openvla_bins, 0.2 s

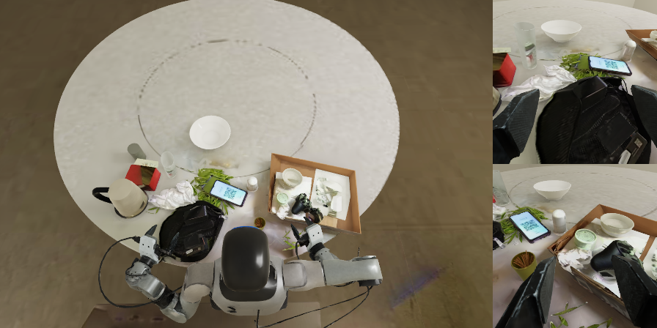R 193 215 1002, -42 -64 65, 90 -38 21, 50. L -284 239 967, 34 -68 65, 94 28 -20, 82. Camera 1140, 0 -48 -88

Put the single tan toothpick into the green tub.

128 128 128 128 128 128 154 128 128 128 128 128 128 255
